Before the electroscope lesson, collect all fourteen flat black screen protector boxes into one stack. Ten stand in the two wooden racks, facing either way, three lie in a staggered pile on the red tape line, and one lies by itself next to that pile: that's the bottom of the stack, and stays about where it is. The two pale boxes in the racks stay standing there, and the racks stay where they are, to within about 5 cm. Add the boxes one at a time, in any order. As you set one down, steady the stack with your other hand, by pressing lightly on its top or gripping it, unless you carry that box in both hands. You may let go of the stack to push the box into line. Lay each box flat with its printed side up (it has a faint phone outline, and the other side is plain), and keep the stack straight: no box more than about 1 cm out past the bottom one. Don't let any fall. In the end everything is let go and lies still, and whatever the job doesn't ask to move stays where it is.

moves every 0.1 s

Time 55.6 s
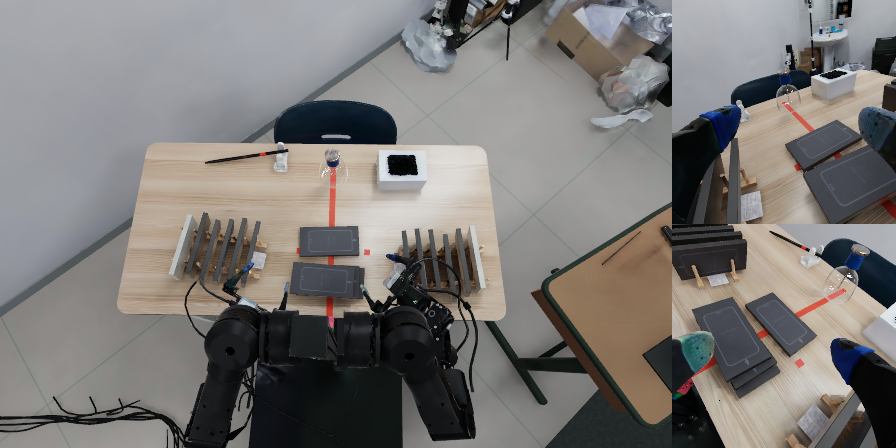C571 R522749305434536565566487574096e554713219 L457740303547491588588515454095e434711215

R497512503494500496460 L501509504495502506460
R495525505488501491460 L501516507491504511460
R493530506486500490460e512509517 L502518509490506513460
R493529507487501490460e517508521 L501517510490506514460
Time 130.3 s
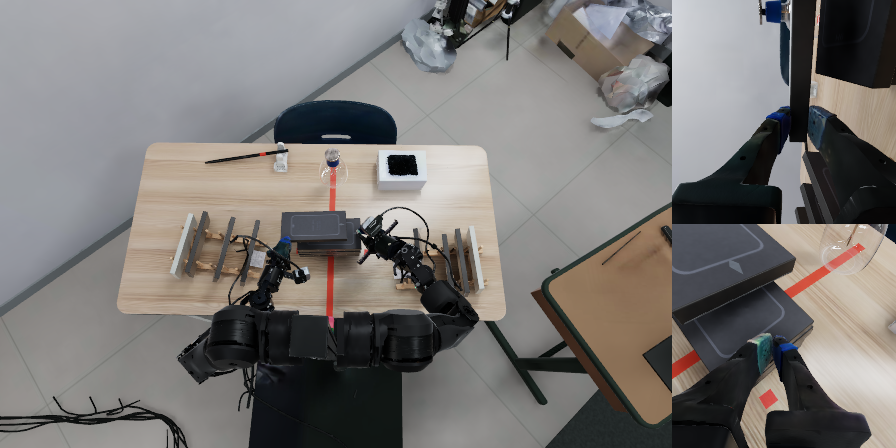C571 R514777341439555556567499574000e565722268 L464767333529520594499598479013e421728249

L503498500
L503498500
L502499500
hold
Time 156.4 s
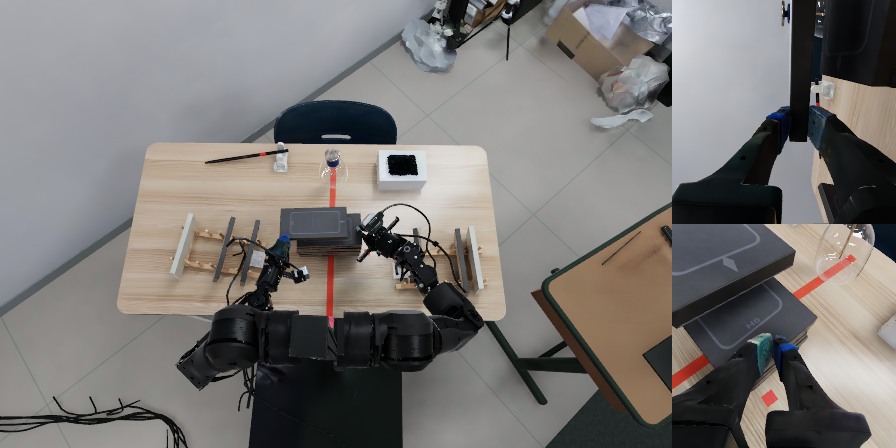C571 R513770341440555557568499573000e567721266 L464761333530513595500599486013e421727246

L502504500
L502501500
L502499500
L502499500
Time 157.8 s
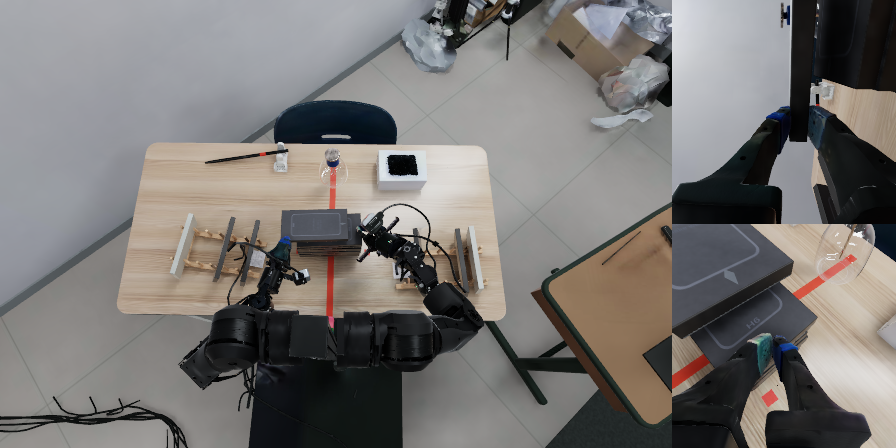C571 R513770341440555557568499573000e567721266 L464763332530511595500599488013e422728246

L501512497
L500507500
L501505500
L501501501500500500518
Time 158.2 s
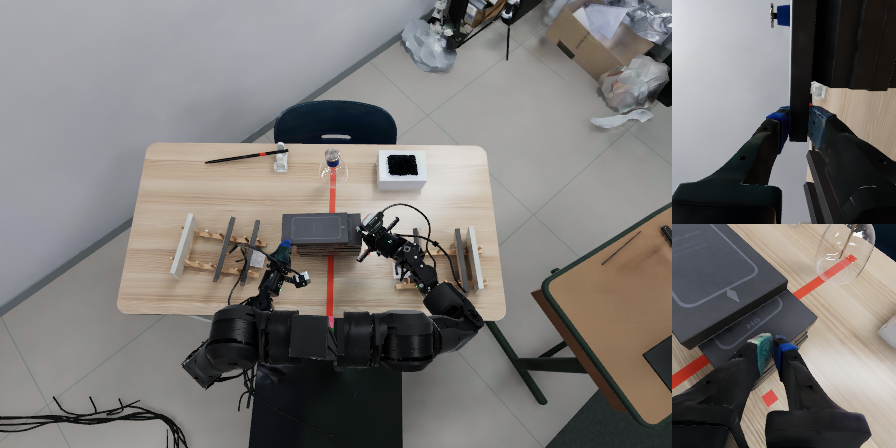C571 R513770341439555557568499573000e567721266 L464766331530512595500599487014e423729246

L501499500500501500518
L500501500500500500529
L499503501499500501517e504502497
L499506502500500501509
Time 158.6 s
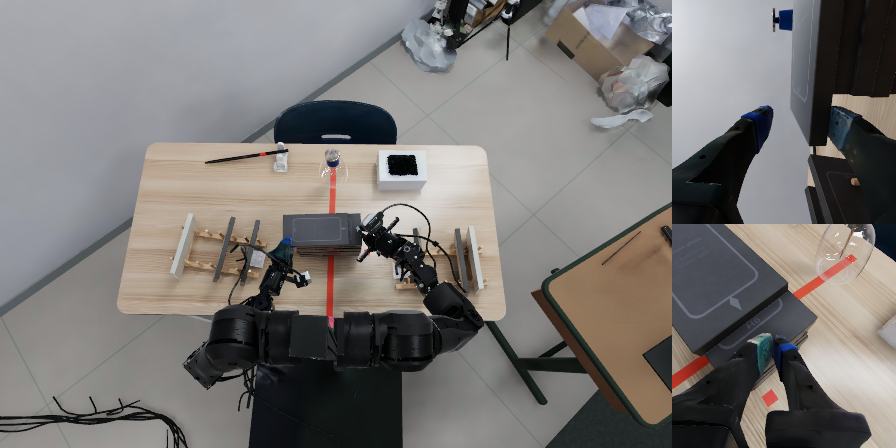C571 R513770341439555557568499573000e567721266 L465766332531511594500599488044e424729246

L498510501
L485511498498499500500
L472507498
R500488500 L466505497
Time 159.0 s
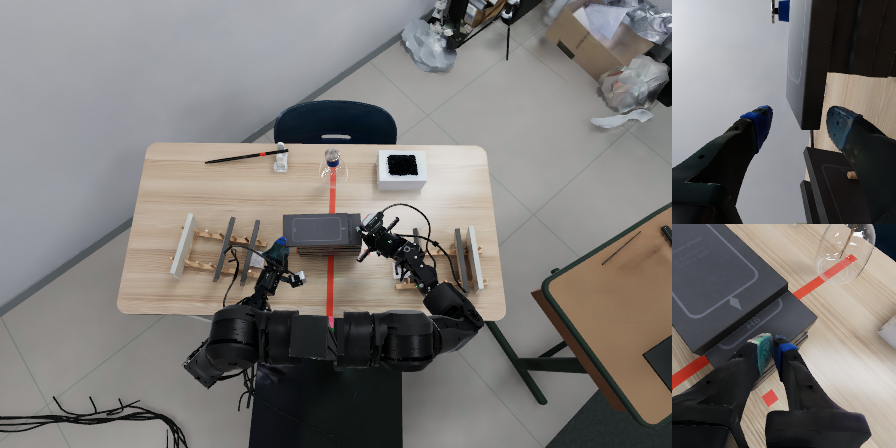C571 R513770341439556557568500573000e568721265 L460768332531510595502599488045e423729246

R499476501500500501500 L469505497498499502500
R511470501501504499500 L482494499494500499500e492491490
R524467506504509498500 L491486501490500496500e490488488
R527478503503514495540 L498483503489498491500
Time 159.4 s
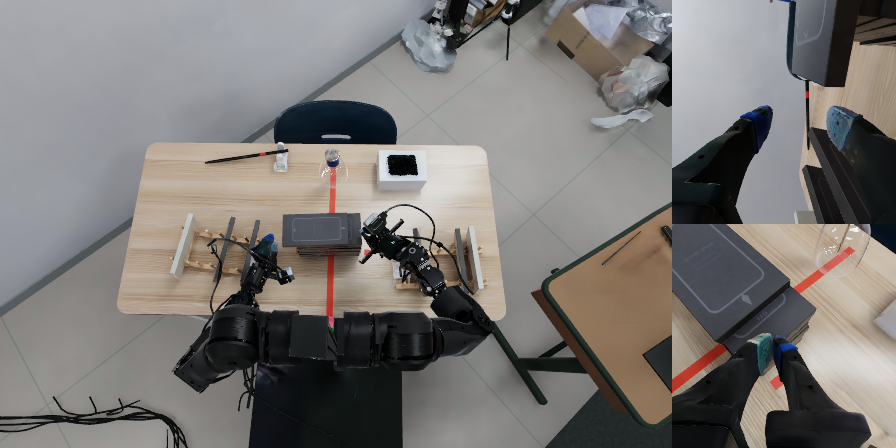C571 R517764337445560557572501569005e571717262 L454765333530518594506598480045e420725244

R522487498501517493540 L500493504486499490500
R517491494501518492534 L500496506485498489460
R517490495501519492515 L500495507485498489460
R517490495501519493500 L501494507485499489469
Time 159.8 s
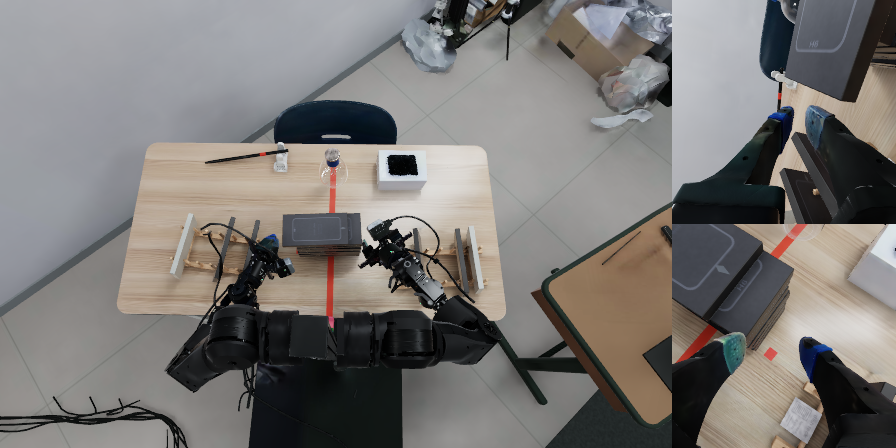C571 R524765332467569564586494550044e573715258 L455765334532534588522588458005e417723245

R518490496502518493500 L500493508486499489489
R518491496501518492500 L500493508486498490500
R518491496501518492500 L501494508486498490500
R516491495501518494500e491511491 L502493508486499489500
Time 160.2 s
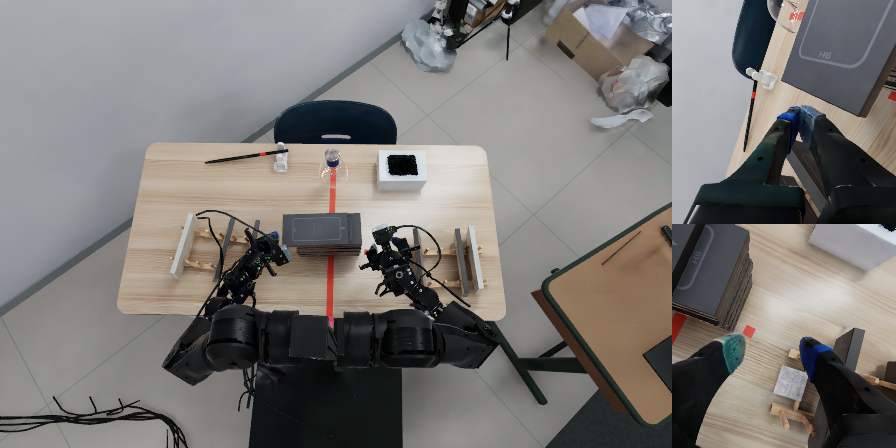C571 R532765327494575566594483528044e573715255 L456764336536548580536572441000e416723248

R515492494501518495500e487514489 L501493508486498489500
R523493494499517498500 L499493509487498490500
R531494495498514501500 L499494509487498490500
R526493500500510501500 L499495507492498494500
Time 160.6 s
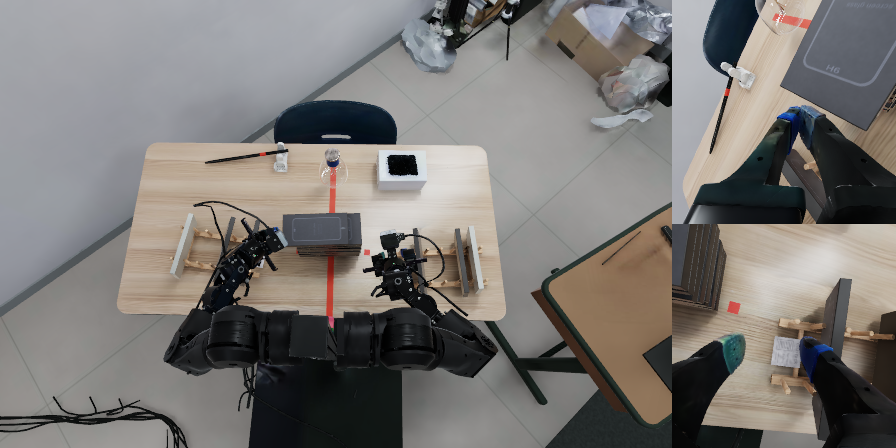C571 R539767321507580559598482512044e571717250 L456762339542556571547554430000e416724252

R529493503501507500500e499497484 L499496506494499495500
R528493503500506502500e498498481 L501499503492500494500
R528495502500507503500 L499498504493499495500
R522495503500505502500 L500497504495499496500e492494510
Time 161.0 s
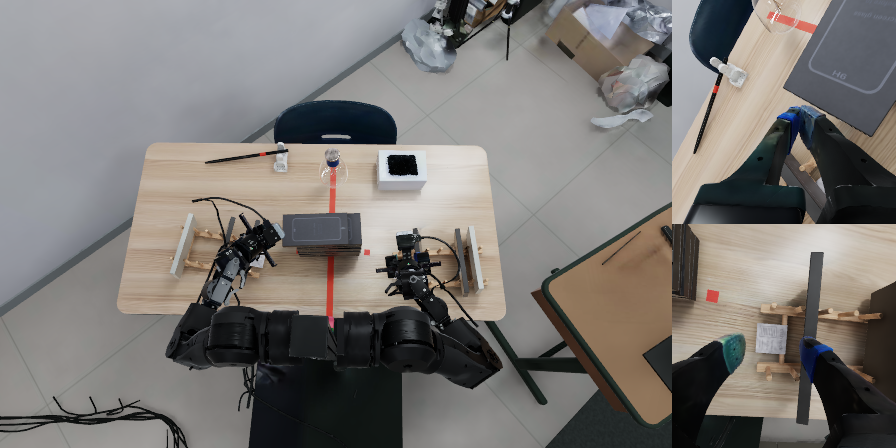C571 R548768318508584554599487507044e571715245 L457761340545559567551544426000e416725255

R520494505501504500500 L501498502496499497500e490492510
R516492508503503499500e499499495 L498500501497500500500
R510492509504502499500e496503495 L498498503492500496500
R505492509505502500500 L500498504486499491500
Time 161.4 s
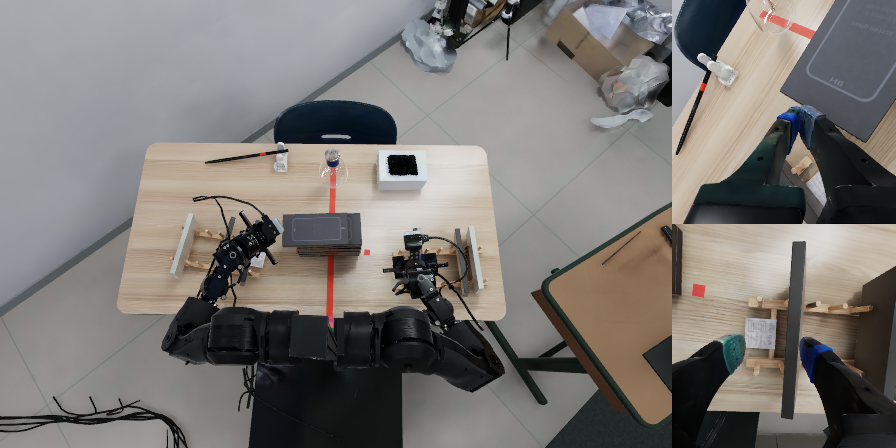C571 R552768317509585552599486505044e572714243 L458761341548563560554533422000e414723259

R503492508505502500500 L499496506492499494500e493492514
R503492509505502500500 L500494507493499494500e491490515
R503491510505502500500 L500497504488500492500
R502493508504501500500 L497496506491499494500
